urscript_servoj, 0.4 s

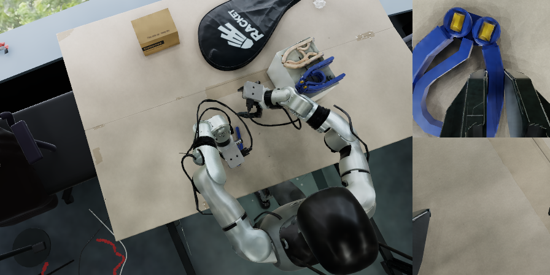R joints -70 -34 48 27 40 37 34, 394 -13 55, 36 67 -65, 88 -48 0, 76. L joints -98 32 -126 50 -38 -69 -72, 243 87 23, -43 -6 -90, -13 99 0, 10. Camera 172 190 942, 17 -7 -98, -36 -93 0
servoj([-1.2220, -0.5881, 0.8362, 0.4692, 0.6969, 0.6403, 0.5889]) # right
rq_move(17) # right
servoj([-1.7131, 0.5564, -2.1941, 0.8681, -0.6592, -1.2008, -1.2510]) # left
rq_move(224) # left

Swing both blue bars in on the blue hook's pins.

servoj([-1.2169, -0.5928, 0.8310, 0.4705, 0.7027, 0.6434, 0.5873]) # right
rq_move(18) # right
servoj([-1.6784, 0.5379, -2.1925, 0.9131, -0.6427, -1.2161, -1.2456]) # left
rq_move(177) # left
